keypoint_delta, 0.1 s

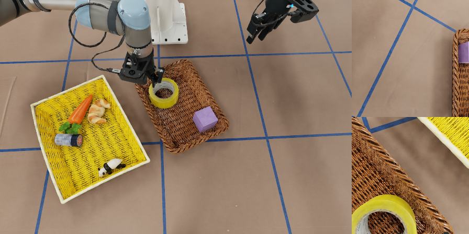R -92 700 467, 0 100 0, -97 0 24, 57. L 281 564 559, -21 97 -11, -84 -24 -49, 56. Camera 803, 2 90 43, 100 -3 0

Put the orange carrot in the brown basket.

R480480494506501497495501502 L500500500504501502497499498
